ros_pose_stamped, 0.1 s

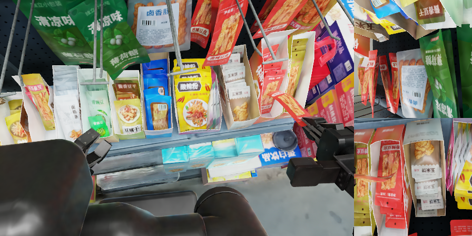R 206 -489 253, 77 1 -64, 64 1 77, 6. L 228 -1 230, 75 -67 0, 0 0 100, 90. Camera 63 -156 753, 35 -4 -94, -10 -100 1
right_pose: {position: {x: 0.2063, y: -0.4892, z: 0.2527}, orientation: {x: 0.635, y: 0.646, z: 0.300, w: 0.299}}
right_gripper: {position: 0.0059}
left_pose: {position: {x: 0.2275, y: -0.0011, z: 0.2296}, orientation: {x: 0.646, y: 0.288, z: 0.290, w: 0.645}}
left_gripper: {position: 0.0896}

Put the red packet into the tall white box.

right_pose: {position: {x: 0.1955, y: -0.4906, z: 0.2567}, orientation: {x: 0.621, y: 0.629, z: 0.341, w: 0.320}}
right_gripper: {position: 0.0000}
left_pose: {position: {x: 0.2276, y: -0.0011, z: 0.2298}, orientation: {x: 0.646, y: 0.288, z: 0.290, w: 0.644}}
left_gripper: {position: 0.0900}
